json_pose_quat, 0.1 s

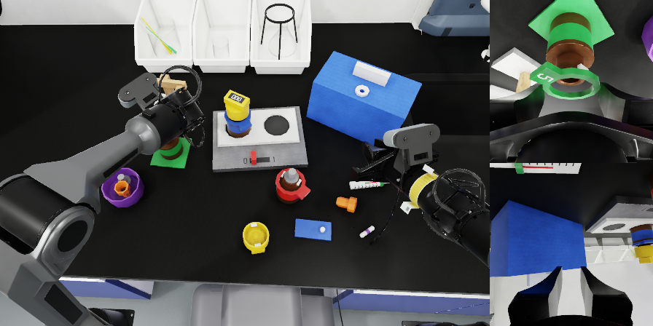R 340 -208 137, 82 31 -48, -30 95 9, 22. L 408 237 100, 42 44 -79, -73 69 0, 63. Camera -9 4 697, 48 6 -87, 4 -100 -4
{"right": {"position": [0.340, -0.208, 0.137], "rotation": [0.497, -0.111, 0.853, 0.116], "gripper": 0.022}, "left": {"position": [0.408, 0.237, 0.100], "rotation": [0.295, -0.376, 0.869, 0.126], "gripper": 0.063}}

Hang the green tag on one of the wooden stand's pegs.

{"right": {"rotation": [0.497, -0.110, 0.853, 0.115]}, "left": {"position": [0.407, 0.235, 0.106], "rotation": [0.297, -0.376, 0.869, 0.124], "gripper": 0.022}}
